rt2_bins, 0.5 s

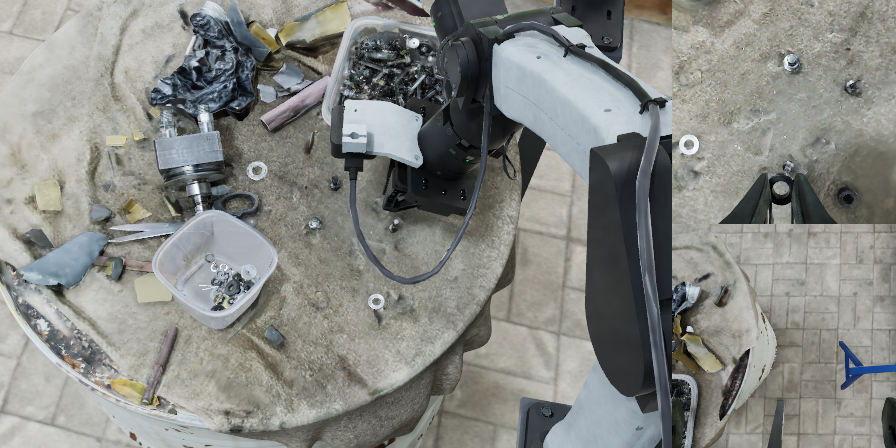R 278 -354 322, 49 0 -87, -1 -100 -1, 98. L 188 49 76, 42 10 -90, 15 -99 -4, 13. Camera 177 428 792, 8 -43 -90, -98 -18 0

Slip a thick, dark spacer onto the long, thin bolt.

0 128 128 128 128 128 128 0 128 130 114 129 129 128 230
